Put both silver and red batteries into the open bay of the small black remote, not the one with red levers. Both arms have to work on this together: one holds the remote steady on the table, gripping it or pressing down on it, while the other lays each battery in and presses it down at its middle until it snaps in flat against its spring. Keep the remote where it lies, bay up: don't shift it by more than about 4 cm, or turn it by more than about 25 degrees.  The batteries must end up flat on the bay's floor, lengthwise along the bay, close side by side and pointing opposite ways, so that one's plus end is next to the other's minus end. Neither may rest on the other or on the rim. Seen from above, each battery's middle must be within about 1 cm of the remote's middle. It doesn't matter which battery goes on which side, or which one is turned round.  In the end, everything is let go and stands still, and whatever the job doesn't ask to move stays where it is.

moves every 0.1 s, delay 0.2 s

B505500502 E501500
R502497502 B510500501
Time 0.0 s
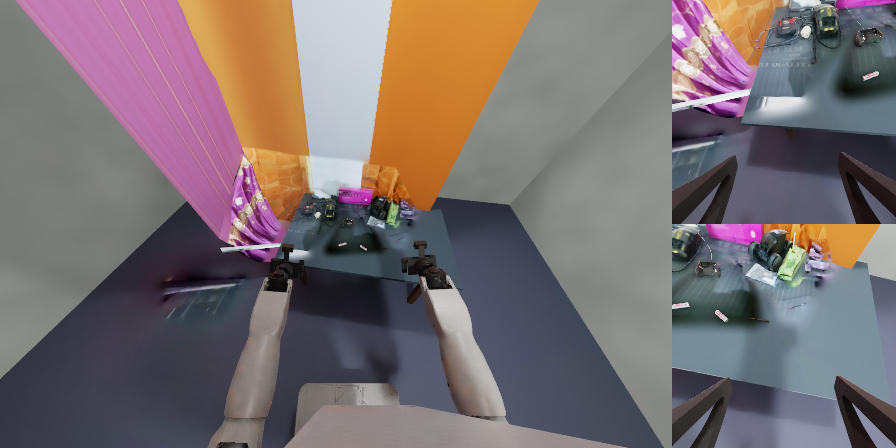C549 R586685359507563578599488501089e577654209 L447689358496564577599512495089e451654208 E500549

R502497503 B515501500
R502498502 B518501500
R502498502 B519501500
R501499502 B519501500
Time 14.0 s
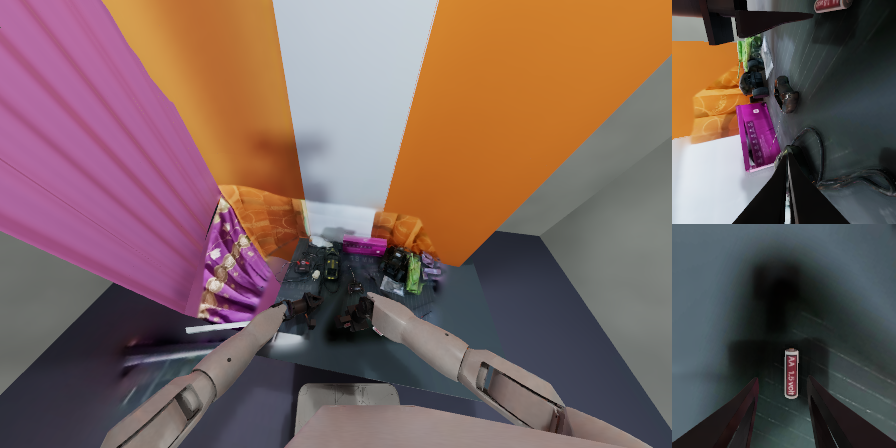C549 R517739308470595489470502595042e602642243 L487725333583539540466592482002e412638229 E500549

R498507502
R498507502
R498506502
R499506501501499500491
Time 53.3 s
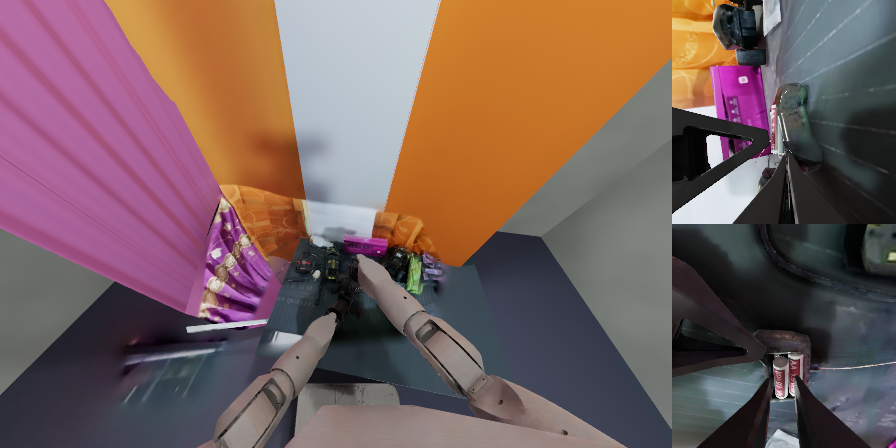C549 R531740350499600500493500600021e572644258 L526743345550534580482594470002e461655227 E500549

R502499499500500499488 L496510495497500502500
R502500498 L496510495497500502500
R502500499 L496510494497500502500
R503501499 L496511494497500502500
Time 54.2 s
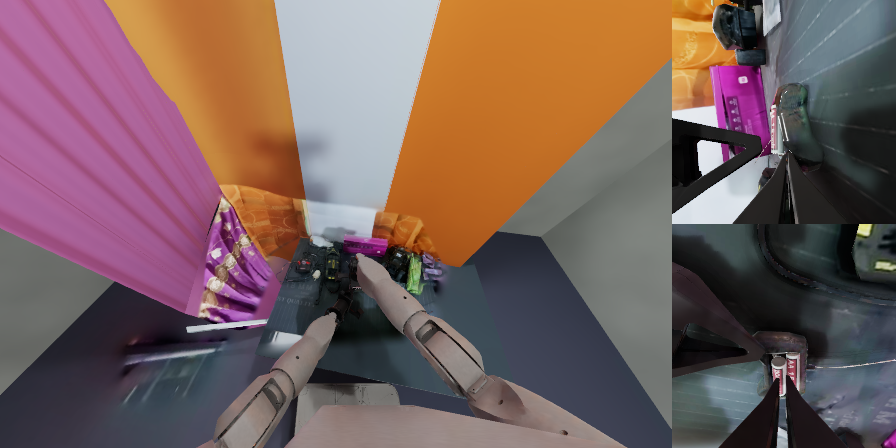C549 R531739350499600500493500600006e572644258 L526743345550535580482594470002e461655227 E500549

R502508496 L496510495497500503500
R502508495 L496511495497500502500
R501509495 L496510494496500502500
R502511494 L496510495496500502500
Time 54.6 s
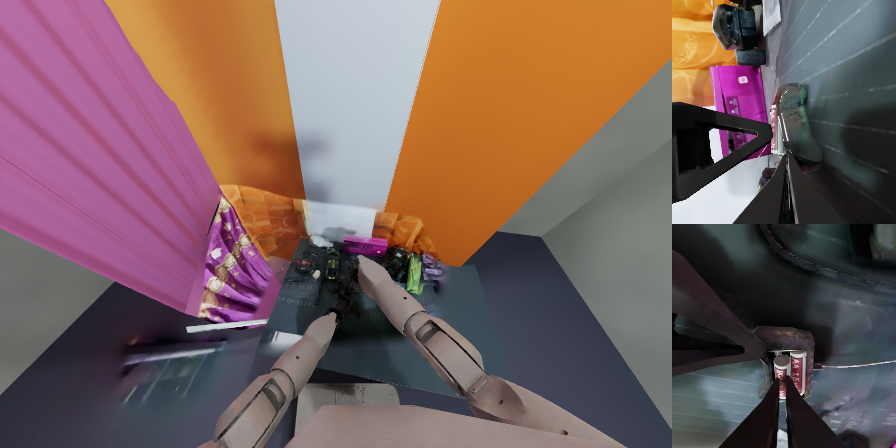C549 R533742349501600500494500600006e572644258 L526743345550535580482594470002e461655227 E500549

R502512493 L496510495497500502500
R503513493 L496511494497500502500
R503513492 L496511494497500502500
R504515492 L496510495497500502500
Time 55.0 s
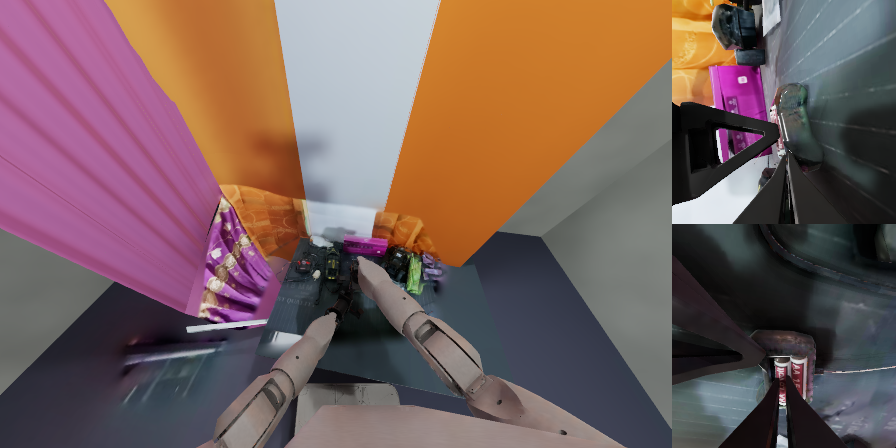C549 R532743349501600501494499600006e571644258 L526743345549535580482594470002e461655227 E500549

R504518491 L496510495497500502500
R500500500 L496511494497500502500
R500500500500500500500 L496511494497500502500
R501502498 L496511494497500502500
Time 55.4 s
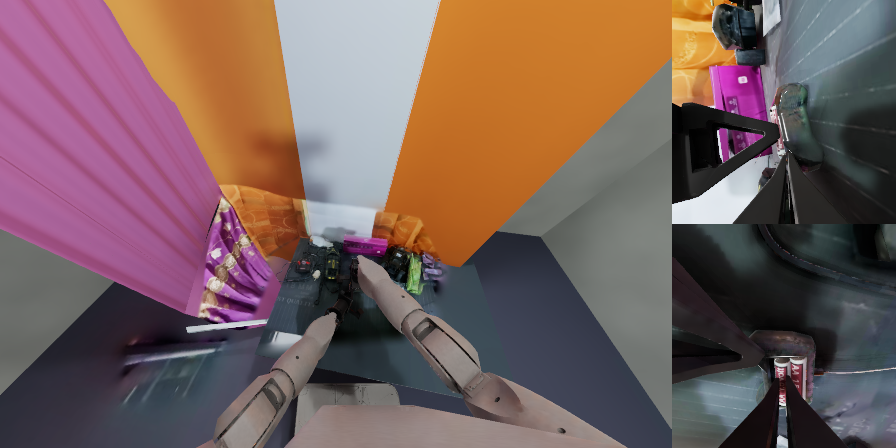C549 R532743350500600499494501600006e570643259 L526743345549535580482594470002e461655227 E500549

R500502498 L496511494496500502500
R501496498 L495511495496500502500
R501490498 L495511495497500502500
R500484497 L496510495497500502500
R503481498 L496510494496500502500
R506486499 L495511494496500503500
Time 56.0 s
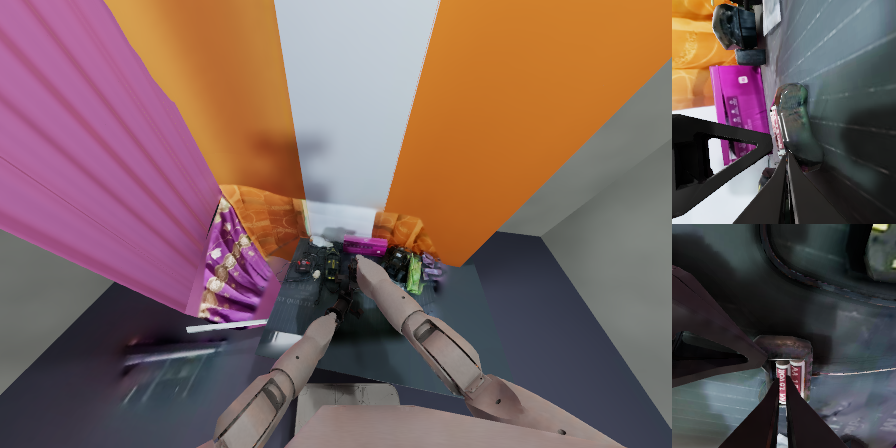C549 R530740349499600499493501600006e571644258 L526743345549534580482594470002e461655227 E500549

R505491499 L497510495497500502500
R504497498 L497510494497500502500
R503500497 L496510494497500502500
R502501497 L496511494497500502500
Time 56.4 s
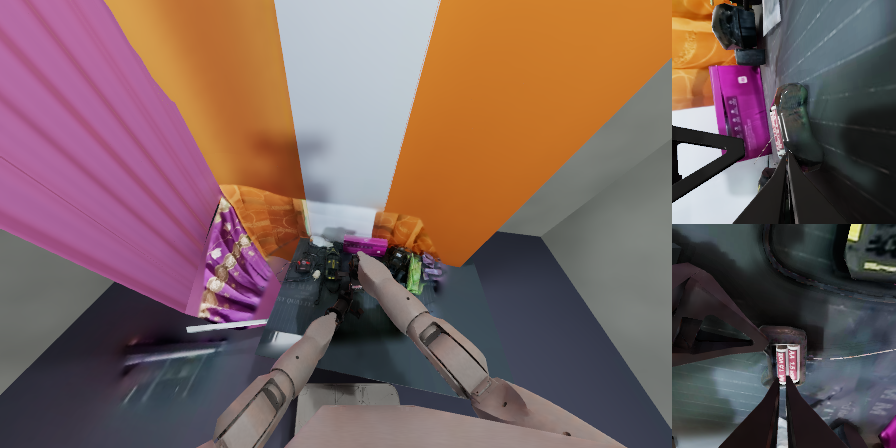C549 R530734350499600500494500600006e574645257 L526743345549535580482594470002e461655227 E500549

R502502497 L497510495497500502500
R503502498 L496510494497500502500
R503501498 L495511494497500502500
R502501498 L496511495497500502500
R503501498 L497510494497500502500
R502501498 L496511494497500502500
R503502498 L495511494496500502500
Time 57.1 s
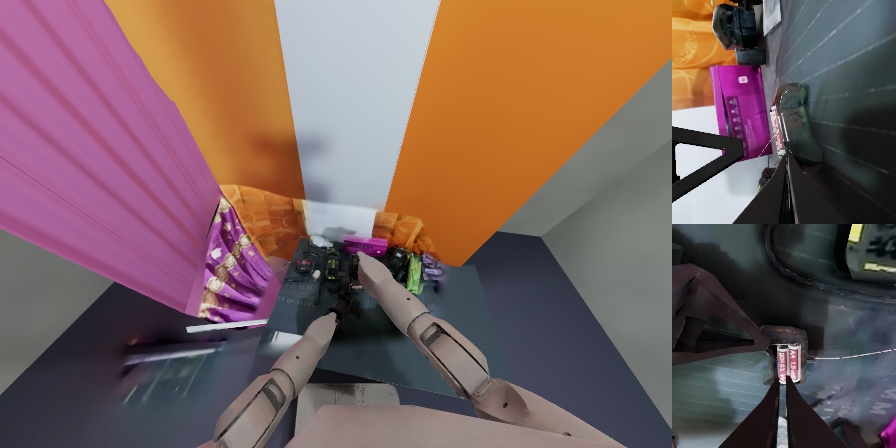C549 R530734349499600500494500600006e574645256 L526743345549535580482594470002e461655227 E500549

R503502498 L496511494496500502500
R503501498 L496511494497500503500
R502501498 L497510495497500502500
R502501498 L496510495496500502500
R503501498 L496511494496500502500
R503502498 L496511495497500502500
R502502498 L496510494497500502500
R502501498 L495510495497500502500
R502501498 L496511495496500502500
R502501498 L497510494496500502500
R503501498 L496510495497500502500
R503501498 L496511494497500502500
R502501498 L496510494497500502500
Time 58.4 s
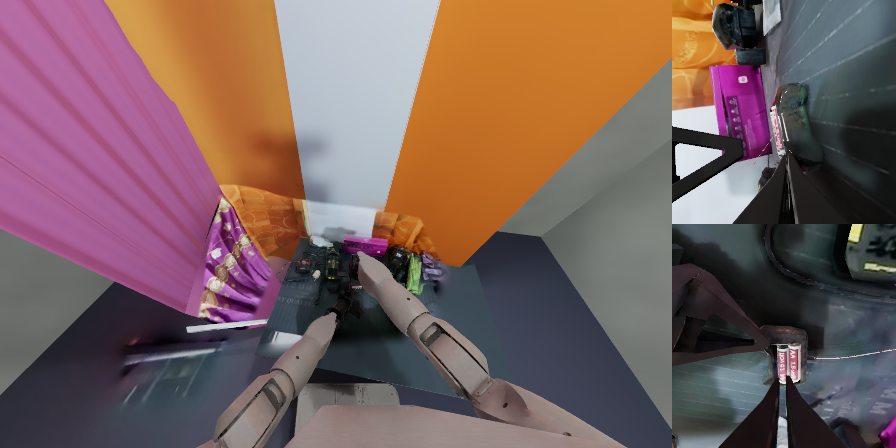C549 R530734349499600500494500600006e574645256 L526743345549535580482594470002e461655227 E500549

R502501498 L496510495497500502500
R501501499 L496511494497500502500
R501501499 L496511494497500502500
L496511494497500502500
L496510494496500502500
R502496499500500500535 L493505492496500502500
R503492498500500500535 L492501489497500502500
R506486497500500500522 L488492483
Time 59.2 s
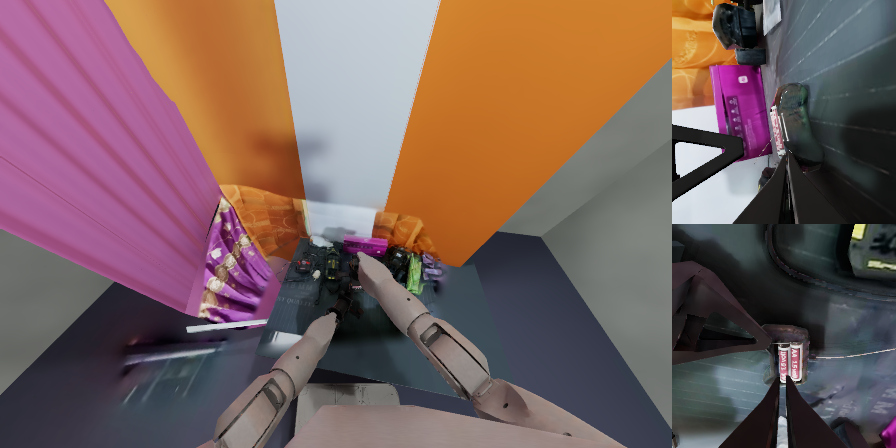C549 R531734349499600499494501600012e575645256 L526743345549536580482593469002e460655226 E500549

R508482496 L483486480
R511483494 L480486479
R512487494 L481490481
R511492494 L484493485
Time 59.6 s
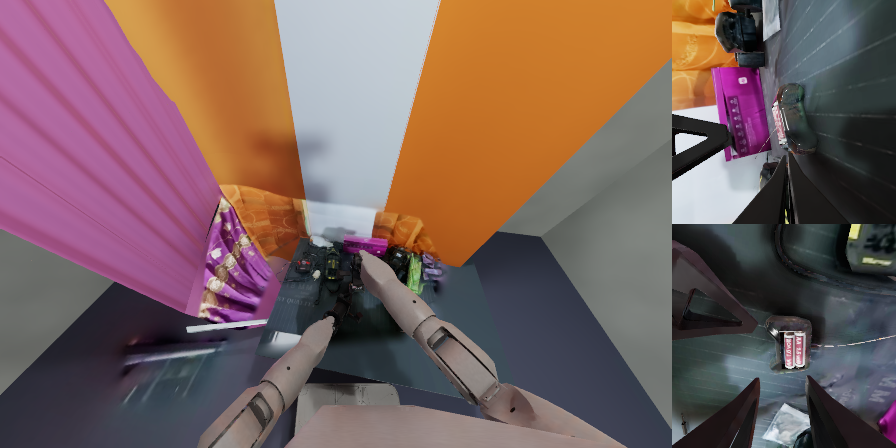C549 R533728347499600499494501600040e579646254 L524740339549538578481592467002e454655219 E500549

R509494494 L487495488499500501528
R507495495 L489496490499500501528
R506495497 L491495493500500500515
R506496498 L491497494
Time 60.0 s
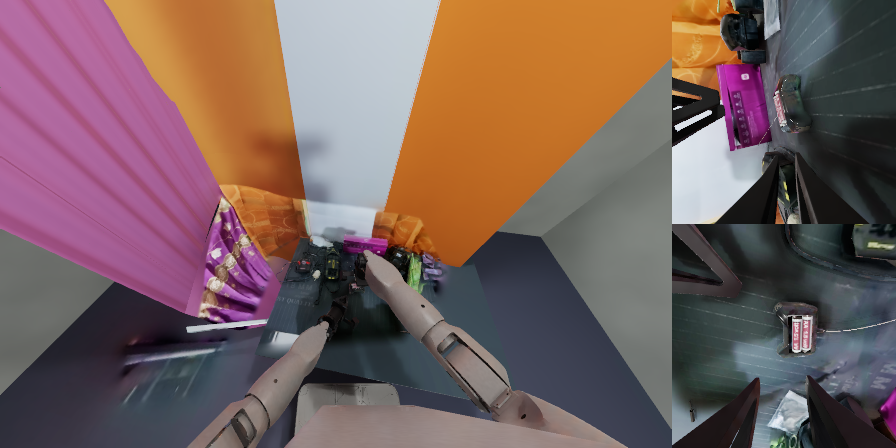C549 R536724345499600499493501600040e584647251 L519736333549539578480592467021e446654213 E500549

R504498499 L493500496
R503498499 L494500495
R503497498 L494498495
R504497498 L493498495
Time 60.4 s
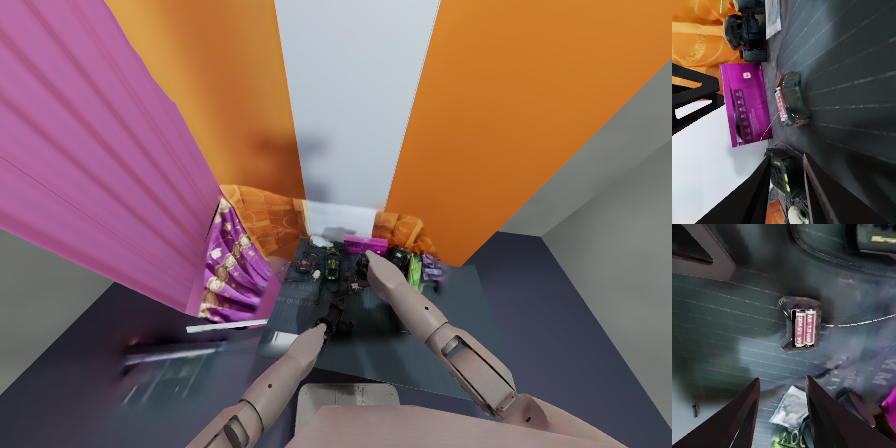C549 R538723344499600499493501600040e586647250 L517735331549539578480592467029e443654211 E500549

R504498498 L493499496
R504499499 L494499497
R502499500 L496500499
L497501499
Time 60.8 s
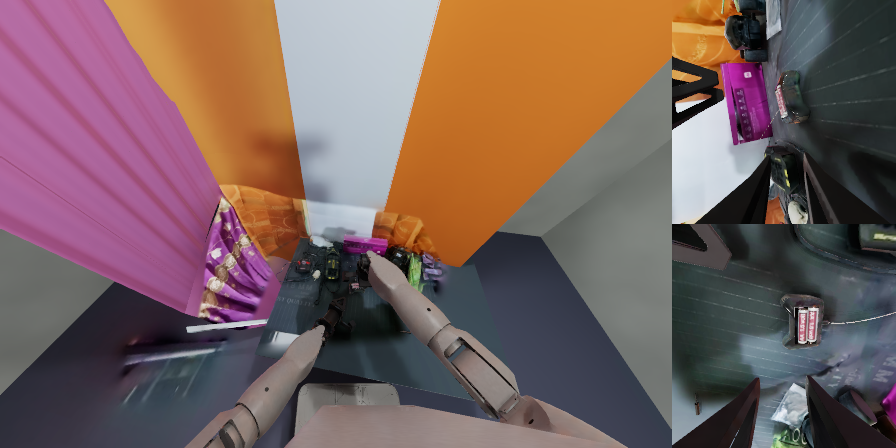C549 R539723343499600499493501600040e588647249 L515734329549539578480592467029e442653209 E500549

L498501500
L498500500
L498500500
L498501500
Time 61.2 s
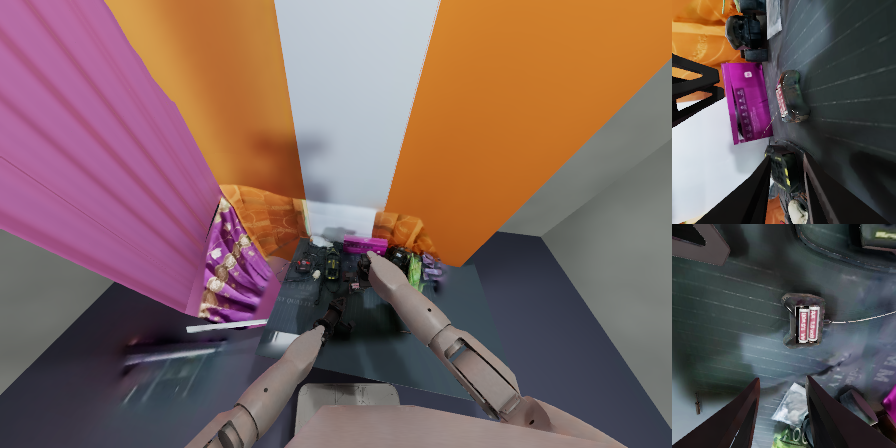C549 R539722343499600499493501600040e588648249 L515734329549539578480592467029e441653209 E500549

L498501500
L498501500
L498500500
hold
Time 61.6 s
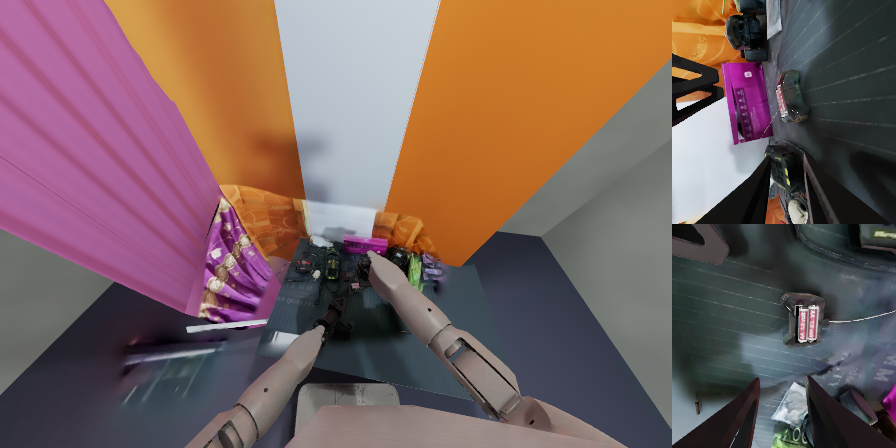C549 R539722343499600499493501600040e588648249 L515734329549539578480592467029e441653209 E500549

hold
L498501500
L498501500
hold
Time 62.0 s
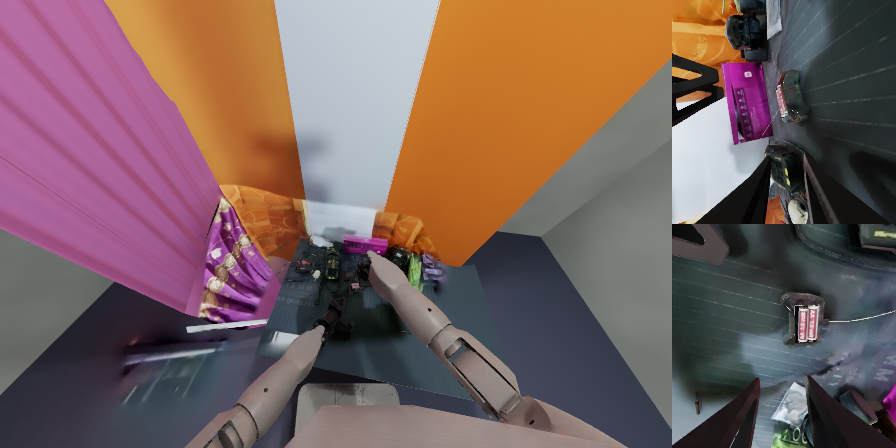C549 R539722343499600499493501600040e588648249 L515734329549539578480592467029e441653209 E500549

done
